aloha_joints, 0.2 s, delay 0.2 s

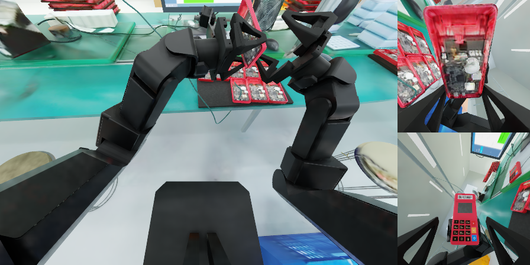R joints -22 14 -8 -121 -113 -30 50, 532 -140 188, 50 81 32, 40 11 -91, 91. L joints 44 -10 -36 118 107 42 -35, 506 -96 175, 24 -97 -3, -41 -13 90, 63. Torso joints 180. Base. Camera 217 25 305, 50 0 -87, 0 -100 0
[0.762, -0.174, -0.629, 2.062, 1.873, 0.725, -0.616, 0.63, -0.378, 0.237, -0.135, -2.117, -1.974, -0.518, 0.875, 0.91, 0.180, 0.000, 0.000, 0.000]

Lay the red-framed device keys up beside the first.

[0.762, -0.174, -0.627, 2.062, 1.873, 0.725, -0.617, 0.40, -0.450, 0.174, -0.043, -2.094, -1.919, -0.545, 0.818, 0.92, 0.180, 0.000, 0.000, 0.002]
